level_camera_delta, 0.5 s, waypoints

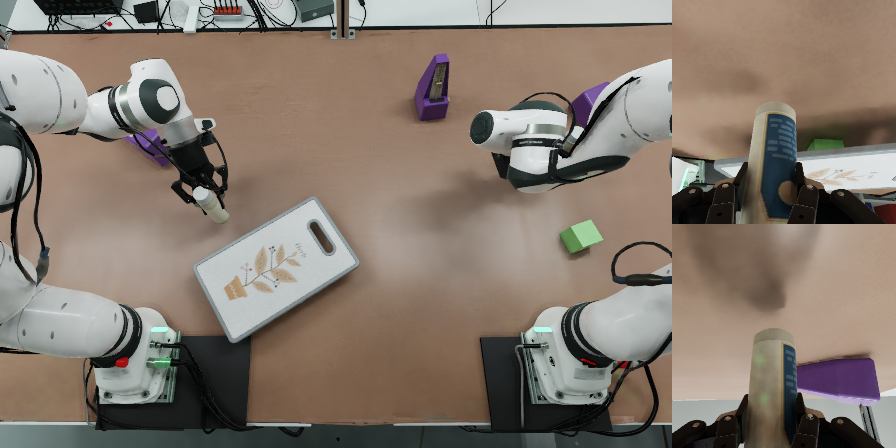R 579 933 549, 80 58 18, -20 -3 98, 42. L -325 925 389, 26 71 -65, 94 -3 35, 42. Camera 1041, -2 94 35, 100 2 0

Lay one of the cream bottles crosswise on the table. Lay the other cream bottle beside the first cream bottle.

R501487484497501499460 L496493494498499503460
